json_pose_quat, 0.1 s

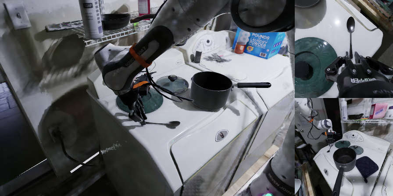R 489 187 17, -29 -30 -91, -72 70 0, 32. Camera 0 525 561, 65 -48 -58, -59 -80 0
{"arm": {"position": [0.489, 0.187, 0.017], "rotation": [0.197, 0.380, -0.900, 0.081], "gripper": 0.032}}

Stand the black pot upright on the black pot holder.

{"arm": {"position": [0.491, 0.188, 0.040], "rotation": [0.202, 0.379, -0.899, 0.082], "gripper": 0.044}}
